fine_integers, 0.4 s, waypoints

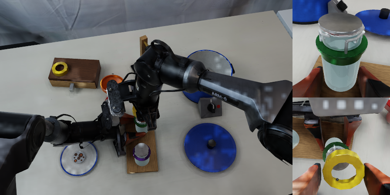R 321 -20 131, 12 9 -99, 99 -2 12, 49. L 318 -7 25, 5 -94 -34, -100 -5 0, 41. Camera -9 39 743, 50 -11 -86, -21 -98 0
32082,-2032,13085,22125,21914,2378,4934,31760,-737,2466,15081,-14272,10538,4149

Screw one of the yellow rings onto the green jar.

32146,-1957,12182,17850,25551,1692,3784,31766,-743,2471,15096,-14271,10541,3176
